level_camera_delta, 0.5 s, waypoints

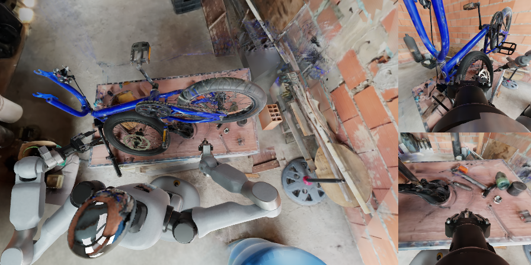R 31 1234 299, -2 77 64, 100 1 3, 13. L -537 934 262, 65 42 63, 70 0 -72, 49. Camera 1269, -1 96 28, 100 1 0

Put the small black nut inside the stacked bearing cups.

R575494524501501499494 L500500500500500500501
